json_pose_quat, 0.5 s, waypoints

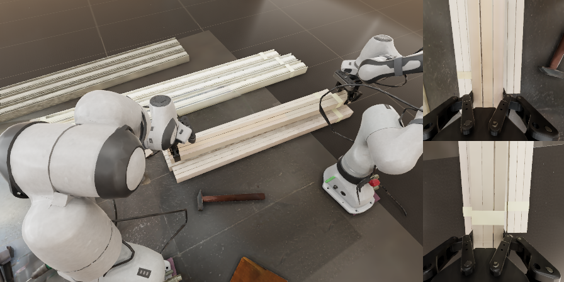R 353 -740 84, 1 2 -100, 100 -4 1, 64. L 395 188 87, 1 -1 -100, -100 5 -1, 64. Camera -158 260 979, 51 -23 -83, -42 -91 0
{"right": {"position": [0.353, -0.740, 0.084], "rotation": [0.003, -0.722, -0.692, -0.012], "gripper": 0.064}, "left": {"position": [0.395, 0.188, 0.087], "rotation": [0.000, 0.690, -0.724, 0.006], "gripper": 0.064}}

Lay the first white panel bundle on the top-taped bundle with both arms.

{"right": {"position": [0.424, -0.760, 0.091], "rotation": [0.013, -0.730, -0.684, -0.020], "gripper": 0.024}, "left": {"position": [0.463, 0.167, 0.090], "rotation": [0.001, 0.682, -0.731, 0.004], "gripper": 0.023}}
